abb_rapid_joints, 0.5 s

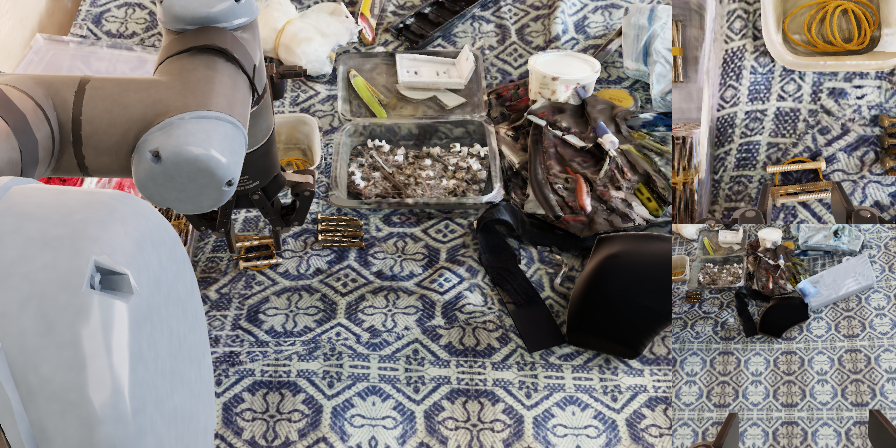R joints -71 -54 -111 -78 82 16, 375 -305 470, 47 1 -88, 1 -100 -1, 88. L joints -90 -134 -81 -55 88 -4, 717 102 30, 1 -4 -100, 6 -100 4, 44. Camera 158 -8 769, 62 3 -79, 3 -100 -1
T_ROB_R: MoveAbsJ [-71.3,-53.9,-110.8,-78.2,82.1,16.2], vmax, fine, tool0;
T_ROB_R: g_MoveTo 87.6;
T_ROB_L: MoveAbsJ [-90.2,-133.9,-81.1,-54.7,87.7,-3.9], vmax, fine, tool0;
T_ROB_L: g_MoveTo 44.2;

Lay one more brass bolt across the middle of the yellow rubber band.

T_ROB_L: MoveAbsJ [-90.2,-134.5,-81.4,-53.9,87.7,-3.8], vmax, fine, tool0;
T_ROB_L: g_MoveTo 3.6;
